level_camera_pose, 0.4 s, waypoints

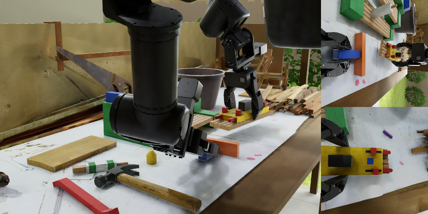R 271 303 1123, 18 96 19, 70 1 -71, 70. L 123 332 888, 46 46 76, 85 1 -52, 24. Camera 351, 0 23 97, 100 0 0
R568576531518596519570501429070 L531583472546546576585501448024

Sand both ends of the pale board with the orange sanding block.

R568579530515597521580500440055 L531583472545546576585501448008
